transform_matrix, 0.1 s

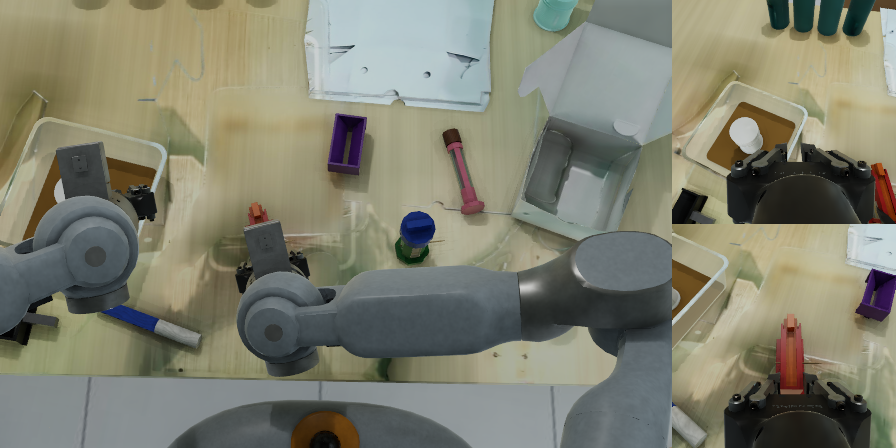R 435 85 80, 47 15 -87, 28 -96 -1, 26. L 475 255 215, 50 11 -86, 20 -98 -1, 17. Camera 91 -19 1251, 32 1 -95, 3 -100 0
right matrix: 0.837 0.283 0.469 0.435 0.242 -0.959 0.147 0.085 0.491 -0.009 -0.871 0.080; gripper: 0.026
left matrix: 0.839 0.202 0.505 0.475 0.168 -0.979 0.113 0.255 0.517 -0.010 -0.856 0.215; gripper: 0.017

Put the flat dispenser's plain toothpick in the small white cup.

right matrix: 0.785 0.429 0.447 0.434 0.369 -0.903 0.219 0.079 0.498 -0.006 -0.867 0.092; gripper: 0.000
left matrix: 0.839 0.203 0.505 0.475 0.168 -0.979 0.114 0.256 0.518 -0.010 -0.856 0.215
